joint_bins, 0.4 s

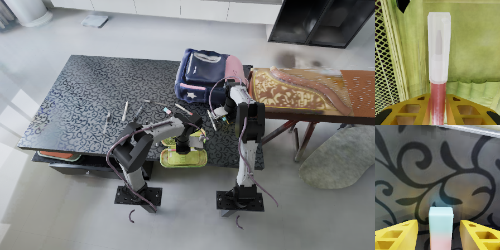R joints 5 132 105 -65 0 -113, 437 -192 14, -2 0 -100, 88 48 -2, 38. L joints -42 99 64 -56 0 45, 220 38 43, -1 1 -100, -100 -8 1, 12. Camera -175 -9 936, 52 3 -86, 5 -100 -1

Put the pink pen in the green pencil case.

128 128 128 128 129 128 102 128 127 128 128 128 128 0
